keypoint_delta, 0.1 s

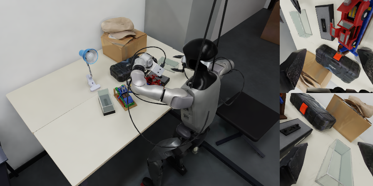R 229 859 1154, -93 15 33, 20 -54 81, 82. L 70 779 978, 23 83 51, -57 54 -62, 82. Camera 961, 0 71 71, 100 0 0

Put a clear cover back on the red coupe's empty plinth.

R503502504501498515517530518 L500500500503498503498502498
